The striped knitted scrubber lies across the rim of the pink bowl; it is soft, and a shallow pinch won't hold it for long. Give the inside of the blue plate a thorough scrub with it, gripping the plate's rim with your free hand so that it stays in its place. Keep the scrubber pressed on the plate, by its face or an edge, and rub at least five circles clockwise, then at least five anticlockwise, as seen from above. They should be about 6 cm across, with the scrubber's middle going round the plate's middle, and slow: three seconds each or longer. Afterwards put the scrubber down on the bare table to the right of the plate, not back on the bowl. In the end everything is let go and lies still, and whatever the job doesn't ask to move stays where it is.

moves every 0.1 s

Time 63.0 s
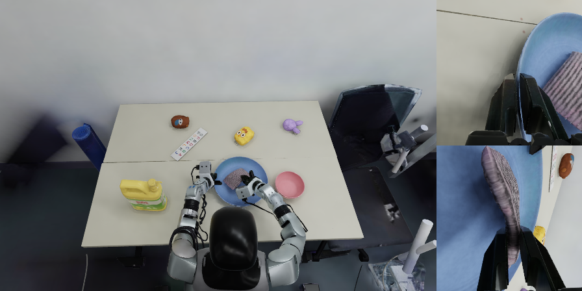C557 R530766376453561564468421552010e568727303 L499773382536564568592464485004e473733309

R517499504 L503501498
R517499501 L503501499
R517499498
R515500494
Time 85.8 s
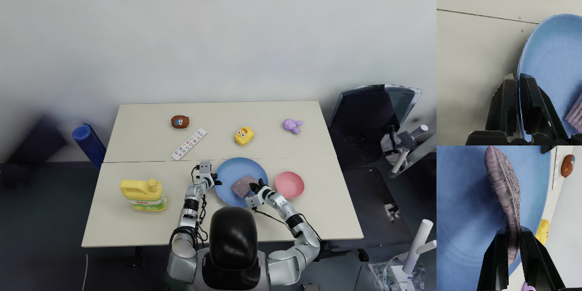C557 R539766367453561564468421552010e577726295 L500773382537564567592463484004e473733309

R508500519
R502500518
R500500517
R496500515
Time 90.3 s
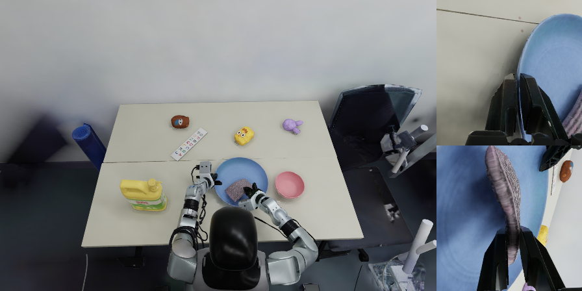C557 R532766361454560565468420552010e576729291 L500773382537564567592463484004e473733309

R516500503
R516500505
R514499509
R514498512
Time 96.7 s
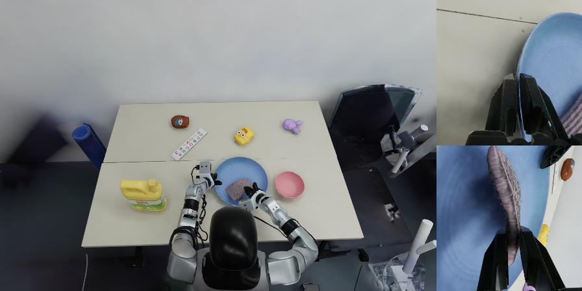C557 R532767362454561565469421552010e576729292 L500773382537564567592464485004e473733309

R514499501
R515499505
R514499509
R512498512
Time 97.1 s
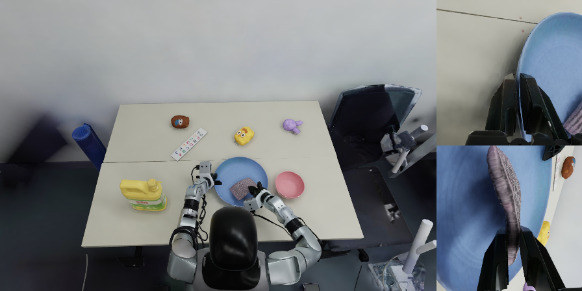C557 R537767363453561564468421552010e578727292 L500773382537564567592463484004e473733309

R510497515
R508497516
R504498518
R499499517
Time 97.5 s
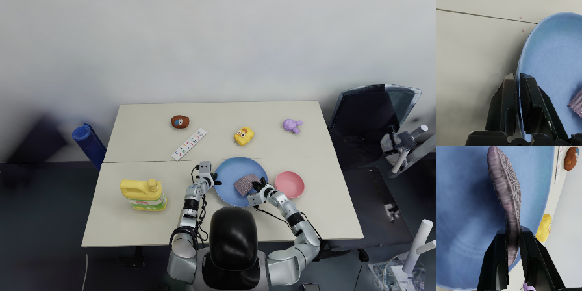C557 R541766369455562564468421553010e577725296 L500773382537564567592463484004e473733309

R494499515
R492499512
R491498510
R492498507
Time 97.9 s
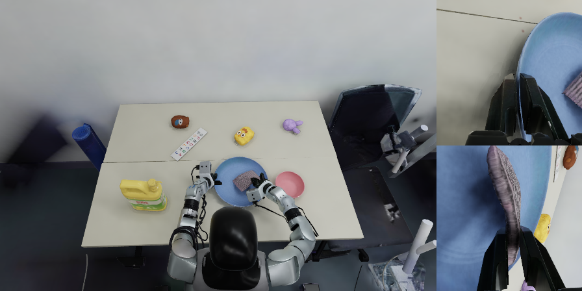C557 R540766373454562564469421553010e574725300 L500773382537564567592463484004e473733309

R492499506
R490498505
R489499506
R489499506
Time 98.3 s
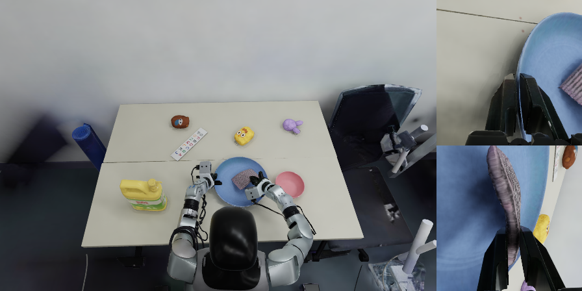C557 R539766375454561565469421553010e572725302 L500773382537564567592463484004e473732309

R490499504
R493499501
R494499500
R494499500
R494499500
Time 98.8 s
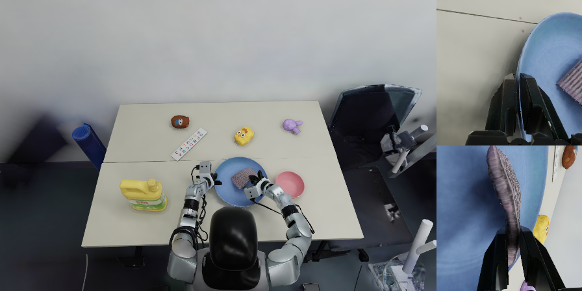C557 R538766376455561565469421553010e571724302 L500773382537564567592463484004e473732309

R493498500
R495499500
R495499499
R496499500
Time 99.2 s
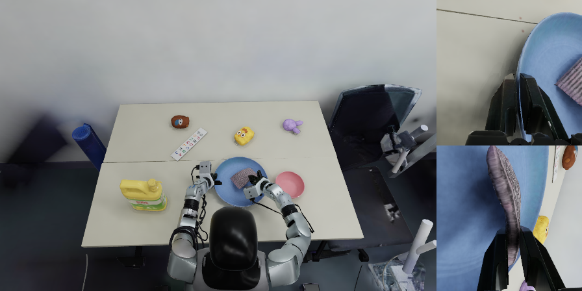C557 R538766376455561565469421553010e571724303 L500773382537564567592463484004e473732309

R497499500
R497499500
hold
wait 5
R501491498
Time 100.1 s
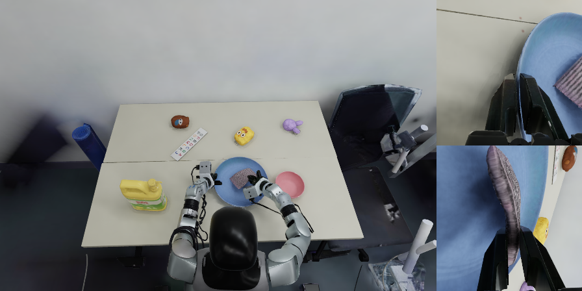C557 R537766375454562564468421553010e572724302 L500773382537564567592463484004e474733309

R502482496
R506472488501502501490 L500501499499500500529
R511465483503505502490 L500501499499500500529
R509466486504504503490 L498496503502499500520
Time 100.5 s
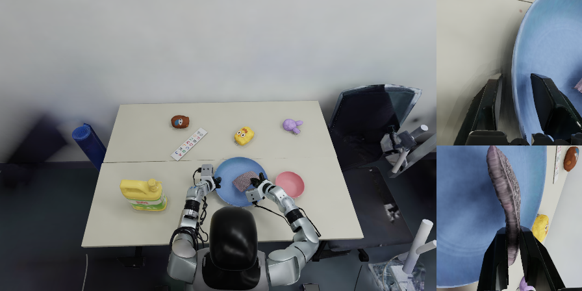C557 R540761369456564563467423555010e577724297 L502777379539568562591462484030e474733308

R509466484505504503490 L495489510505498500500
R515469480504505503490 L495489510505498501500
R519470477504505502490 L497490509504499500500
R522473481505505503490 L498491507503499500500
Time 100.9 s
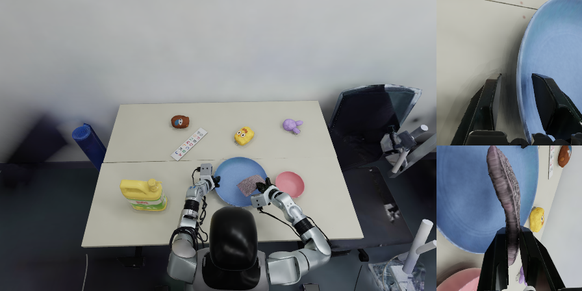C557 R545754360458563565470423556010e584721288 L500776380538567564592464484031e474733308

R528478483505505503490 L500493505
R532482485505506502490 L500496503
R533482487506505502490 L499494502
R534484488506504502490 L498493502
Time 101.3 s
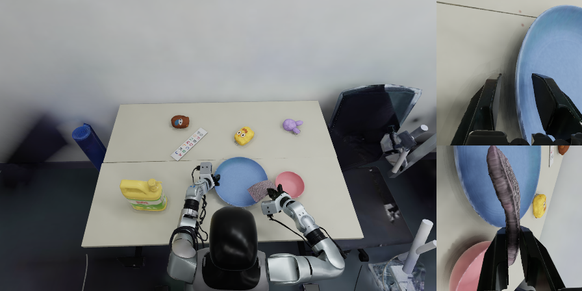C557 R556752353463562569474422556010e590715277 L500774381537566566592464484031e473733309

R537486489506505502490 L498492500
R537486489506505502490 L497491499
R540487490506506502490 L496488500
R540486490506505501490 L495488499
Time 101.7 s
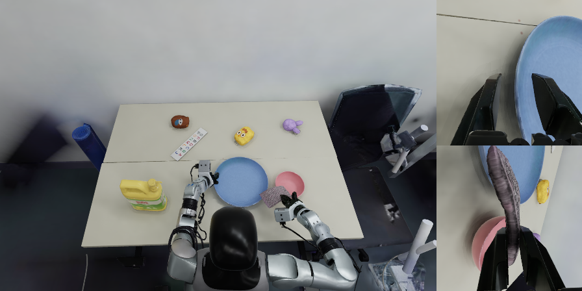C557 R568752346465561572478421556010e592709270 L499771382537565566592464484031e472732309

R540486491507505501490 L494488498
R540487491507505501490 L494487498
R540487491506505501490 L492487498
R541488490505505500490 L490489496
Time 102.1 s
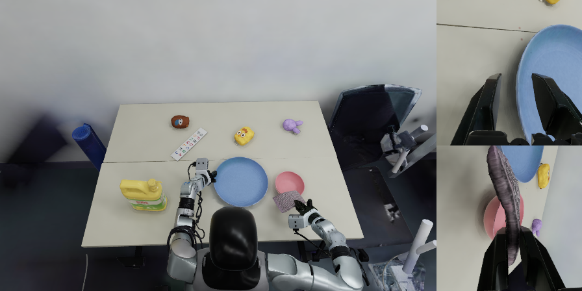C557 R582751340469558576482418555010e593703264 L496765382537565566592464484031e470732309

R542488489505505499490 L487489495
R542489488505505499490 L486490495
R542497487505505499490 L486492493
R541504486504505500490 L486492493
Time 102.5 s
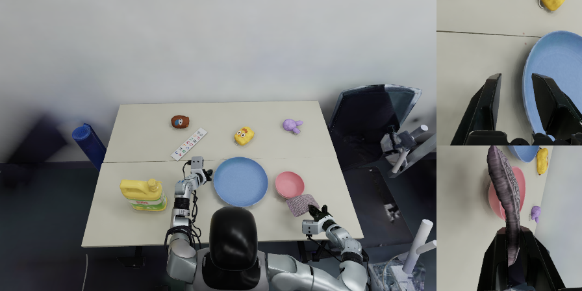C557 R595749335473554580485416552010e592702262 L491761381537565566592464484031e467731309

R532507488502505500490 L489495494
R521520490500503500490 L494498496
R513527494 L498502497
R511531494 L500503497
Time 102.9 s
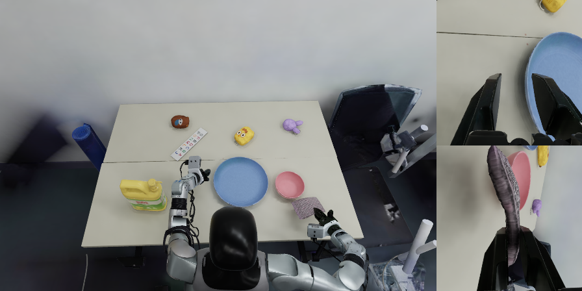C557 R600754333474551582487414549010e592707264 L489760380537565566592464484031e466731309

R510530491497502498490 L499502498
R508524492498502498490 L499502498
R506518495 L500503497
R507513497 L500502498
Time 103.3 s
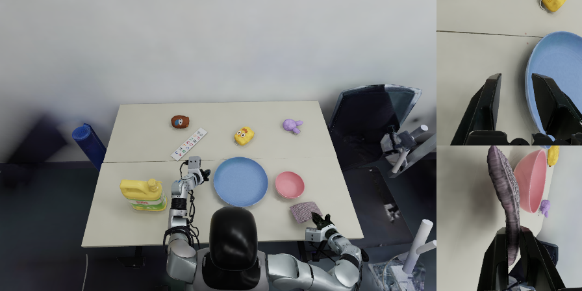C557 R601763332474552581487415551010e591713266 L489760380537566565592464484031e465731309

R507510497
R506507497
R505506497
R506506497
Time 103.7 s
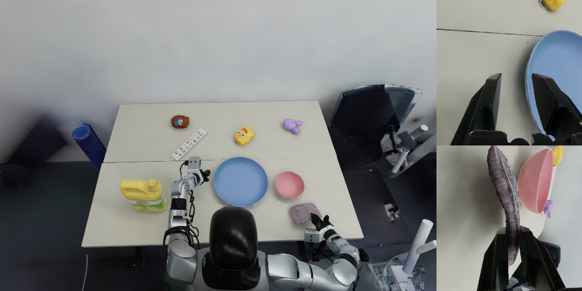C557 R601766332475553581487415551010e590715268 L489760380538566565592463484031e465731309

R506506497
R506506497
R505503497
R506501497
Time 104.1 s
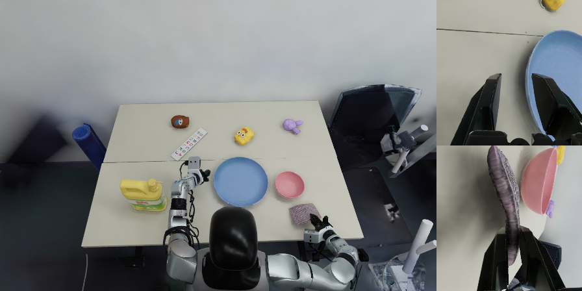C557 R601768332475553581487415551010e590716269 L489760380538566565592463484031e465731309

R506500497
R506500497
R505499498
R505499498
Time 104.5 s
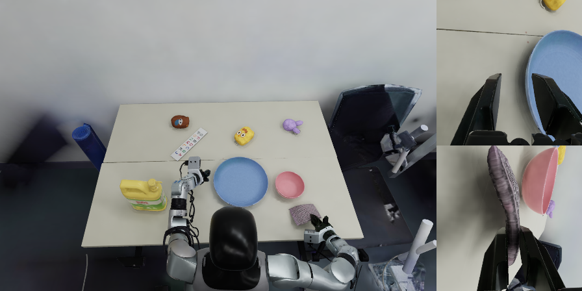C557 R601769332475553581487415551010e590717269 L489760380538566565592463484031e465731309

R505499498
R505499499
R503499500
R502499500
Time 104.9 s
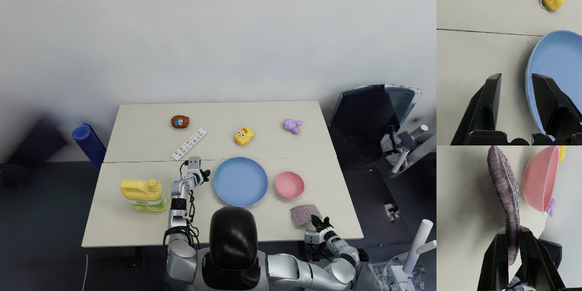C557 R602769331476553581487415551010e590716269 L489760380538566565592463484031e465731309

hold
hold
R501500500500500500514
R500500500500500500509
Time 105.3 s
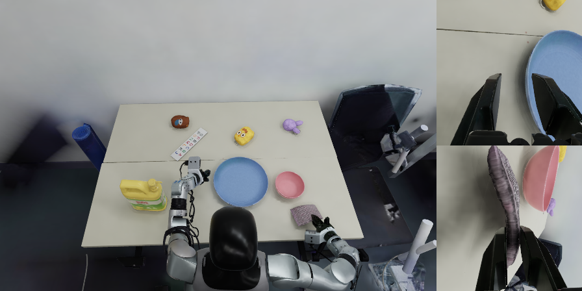C557 R602769331476553581487415551015e590716269 L489760380538566565592463484031e465731309

R500500500500500500506
hold
hold
hold
